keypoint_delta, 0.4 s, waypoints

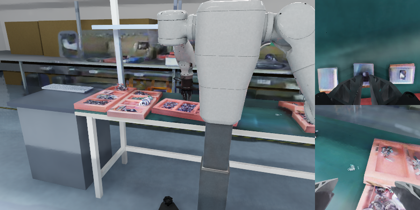R 752 297 1042, -6 61 79, 100 0 7, 79. L 193 446 1388, 5 100 5, 86 -2 -50, 7. Camera 464, 0 32 95, 100 0 0

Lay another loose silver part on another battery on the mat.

L499501501505501496487500507
